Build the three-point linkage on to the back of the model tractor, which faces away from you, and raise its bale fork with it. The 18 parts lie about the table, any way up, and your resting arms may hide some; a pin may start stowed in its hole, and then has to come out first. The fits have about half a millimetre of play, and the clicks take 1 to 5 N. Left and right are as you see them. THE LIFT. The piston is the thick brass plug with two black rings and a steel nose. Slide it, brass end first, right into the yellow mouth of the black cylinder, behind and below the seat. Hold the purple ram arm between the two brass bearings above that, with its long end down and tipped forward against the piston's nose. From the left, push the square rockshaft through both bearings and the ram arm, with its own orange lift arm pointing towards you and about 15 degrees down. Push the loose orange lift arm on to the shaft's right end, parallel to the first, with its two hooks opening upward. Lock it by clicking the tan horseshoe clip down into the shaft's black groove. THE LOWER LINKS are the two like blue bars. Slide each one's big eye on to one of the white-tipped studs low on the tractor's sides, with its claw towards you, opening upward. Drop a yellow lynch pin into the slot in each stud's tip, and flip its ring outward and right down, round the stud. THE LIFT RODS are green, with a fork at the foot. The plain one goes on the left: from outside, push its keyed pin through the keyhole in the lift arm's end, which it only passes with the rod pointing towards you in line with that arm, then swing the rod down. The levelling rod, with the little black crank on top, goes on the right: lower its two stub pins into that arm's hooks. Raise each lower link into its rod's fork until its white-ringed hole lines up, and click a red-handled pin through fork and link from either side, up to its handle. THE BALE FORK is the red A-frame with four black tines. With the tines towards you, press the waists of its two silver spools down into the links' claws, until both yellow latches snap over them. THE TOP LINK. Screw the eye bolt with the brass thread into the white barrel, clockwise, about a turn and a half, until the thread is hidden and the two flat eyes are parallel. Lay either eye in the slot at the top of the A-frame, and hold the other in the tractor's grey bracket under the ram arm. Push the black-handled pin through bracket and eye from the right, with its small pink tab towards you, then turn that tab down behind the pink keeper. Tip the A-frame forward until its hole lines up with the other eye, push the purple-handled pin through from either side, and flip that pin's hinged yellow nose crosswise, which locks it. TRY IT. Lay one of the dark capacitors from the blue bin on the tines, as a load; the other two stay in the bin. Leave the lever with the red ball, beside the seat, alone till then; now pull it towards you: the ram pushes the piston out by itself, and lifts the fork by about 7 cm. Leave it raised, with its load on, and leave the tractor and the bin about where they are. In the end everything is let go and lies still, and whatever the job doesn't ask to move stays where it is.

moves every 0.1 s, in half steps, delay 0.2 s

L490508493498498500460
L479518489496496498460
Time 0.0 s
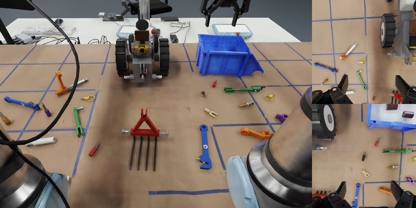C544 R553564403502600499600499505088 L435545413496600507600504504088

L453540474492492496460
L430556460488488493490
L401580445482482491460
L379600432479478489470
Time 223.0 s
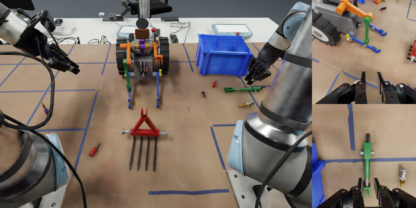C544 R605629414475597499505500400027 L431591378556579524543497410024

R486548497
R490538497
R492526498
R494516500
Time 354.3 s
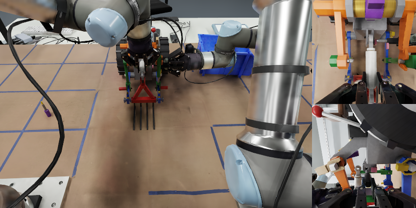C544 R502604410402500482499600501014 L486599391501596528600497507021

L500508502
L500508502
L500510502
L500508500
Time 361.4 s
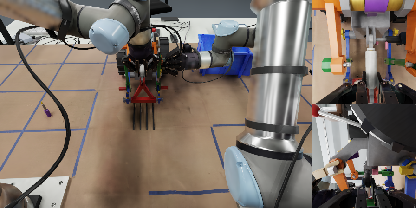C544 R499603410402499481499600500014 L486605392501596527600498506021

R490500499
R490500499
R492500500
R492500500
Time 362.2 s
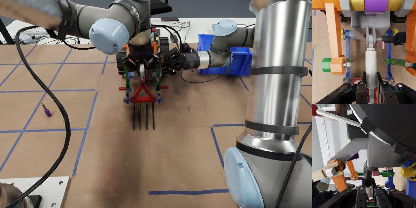C544 R497603410402499481499600500014 L486605392501596527600498506021

R500500500
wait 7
R500500500
R498500500
R496500500
R496500500
R496500500
R496500500
R496500500
hold
hold
hold
hold
hold
hold
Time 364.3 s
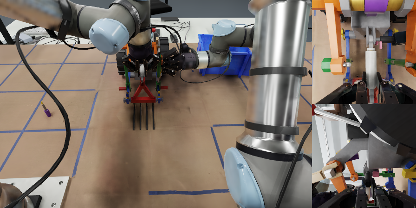C544 R496603410402499481499600500014 L486605392501596527600498506021

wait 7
R500498500
hold
hold
R500500502
hold
hold
R500502502
R498500500
R496502500
R496502498
R496502498
R496502498
R496504498
R496504498
R496502496
R498502496
R498500496
hold
R498496498
R498496498
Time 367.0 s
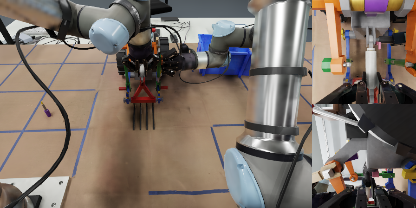C544 R496604410402499481499600500014 L486605392501596527600498506021

R500496498
R500494498
R500494498
R500494498
R500494498
R500496500
R498496500
R498498500
hold
hold
hold
R500500500
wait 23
R498500500
R496502500
R494502500
R492502500
R492502500
R492502500
R500500500
hold
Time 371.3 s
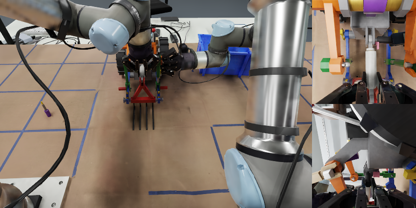C544 R495603410402499481499600500014 L486605392501596527600498506021

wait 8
R502502500
R500502500
R496502500
R496502500
R494502500
R492502500
R492502500
R492502500
R500500500
hold
R502500500
hold
hold
hold
hold
hold
hold
R500500500500500500514
R500500500500500500506
R500500500500500500506
R500500500500500500506
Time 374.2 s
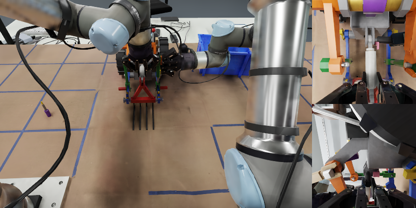C544 R495603410402499481499600500014 L486605392501596527600498506021

R500500500500500500506
R500500502500500500495
hold
hold
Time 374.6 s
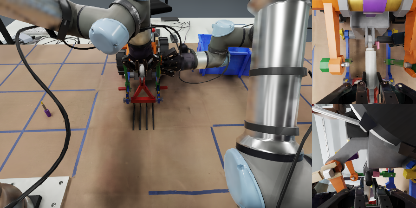C544 R495604410402499481499600500020 L486605392501596527600498506021

R500500500500500500481
R500500500500500500481
R500500500500500500481
hold
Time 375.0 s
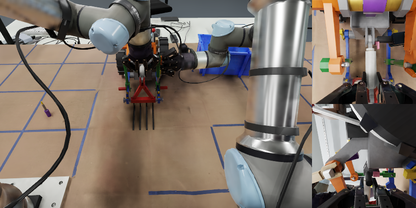C544 R495603410402499481499600500020 L486605392501596527600498506021

R500500500500500500487
R500500500500500500487
R500500500500500500487
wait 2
R498502500
R494502500
R492502500
R490502499
R490502499
R490500499
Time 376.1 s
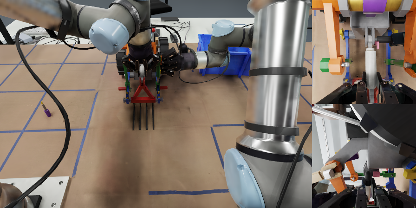C544 R495603410402499481499600500014 L486605392501596527600498506021

R492500500
R494500500
R500500500
hold
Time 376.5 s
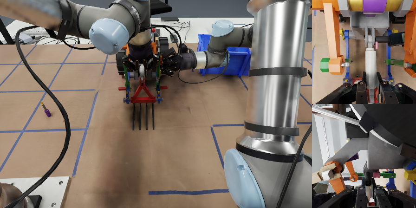C544 R494604410402499481499600500014 L486605392501596527600498506021

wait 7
R498500500
R496500500
R496500500
R496500500
R496500500
hold
hold
hold
hold
hold
L500500500498498500514
L500500500498498500512
L500500500498498500512
L500500500500498500512
L500502500500500500509
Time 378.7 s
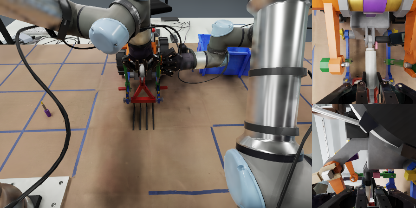C544 R494604410402499481499600500014 L486605392501596527600498507023

hold
hold
hold
R496502500
